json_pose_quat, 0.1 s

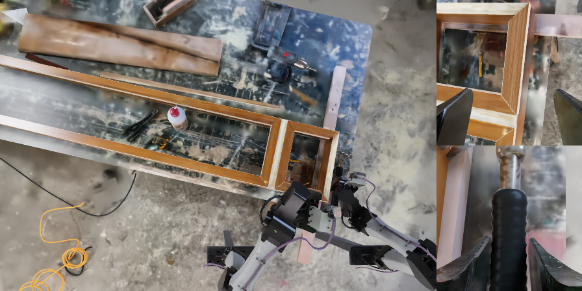R 332 -170 35, 85 -15 -50, -21 -98 -6, 33. L 232 75 329, 8 -76 -64, -96 12 -26, 73. Camera 257 368 1313, 17 0 -99, -1 -100 0
{"right": {"position": [0.332, -0.170, 0.035], "rotation": [0.026, 0.860, -0.106, 0.498], "gripper": 0.033}, "left": {"position": [0.232, 0.075, 0.329], "rotation": [0.223, 0.556, -0.716, 0.358], "gripper": 0.073}}

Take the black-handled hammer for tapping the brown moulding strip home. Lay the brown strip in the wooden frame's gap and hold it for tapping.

{"right": {"position": [0.319, -0.189, 0.016], "rotation": [0.064, 0.863, -0.108, 0.490], "gripper": 0.000}, "left": {"rotation": [0.223, 0.556, -0.716, 0.359], "gripper": 0.074}}
